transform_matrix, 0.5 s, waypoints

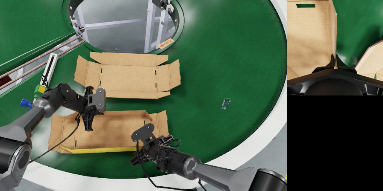R 235 -61 29, 41 19 -89, -52 85 -6, 71. L 368 115 40, 13 -47 -87, 99 4 12, 2. Camera -2 2 850, 48 -6 -88, -2 -100 5
right matrix: -0.750 -0.516 0.415 0.235 -0.485 0.854 0.185 -0.061 -0.450 -0.063 -0.891 0.029; gripper: 0.071
left matrix: 0.020 0.992 0.128 0.368 0.883 0.043 -0.468 0.115 -0.469 0.123 -0.875 0.040; gripper: 0.002

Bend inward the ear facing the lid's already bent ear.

right matrix: -0.875 -0.148 0.461 0.222 -0.177 0.984 -0.021 -0.068 -0.451 -0.100 -0.887 0.032; gripper: 0.058
left matrix: 0.047 0.998 0.043 0.350 0.888 -0.022 -0.459 0.115 -0.457 0.060 -0.888 0.027; gripper: 0.000
